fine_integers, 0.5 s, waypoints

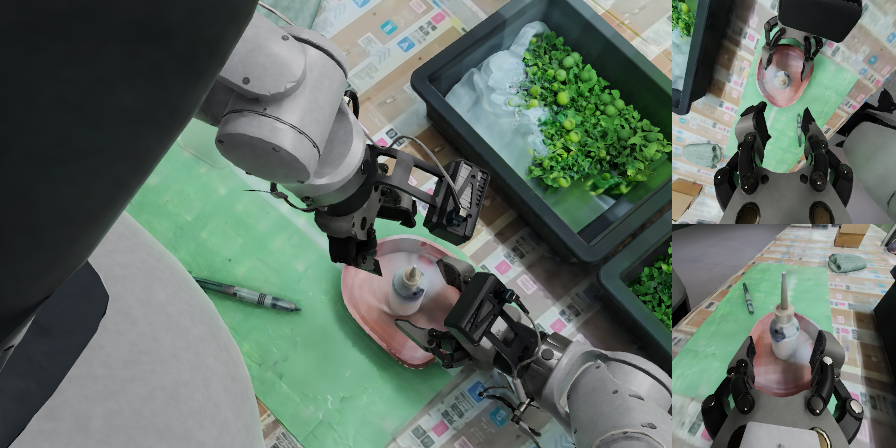R 342 -61 67, -17 95 -25, 98 17 1, 80. L 317 -11 191, 16 -32 -93, -89 -46 0, 45. Camera 103 -167 941, 25 25 -94, 72 -70 0
34181,-6088,6679,-12414,-14897,-9709,7963,31730,-1119,19088,24927,-15128,4605,4496

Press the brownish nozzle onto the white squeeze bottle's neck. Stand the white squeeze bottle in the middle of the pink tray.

34740,-9479,8631,-12383,-14865,-9735,7980,30236,1796,21878,24957,-15045,4609,4592
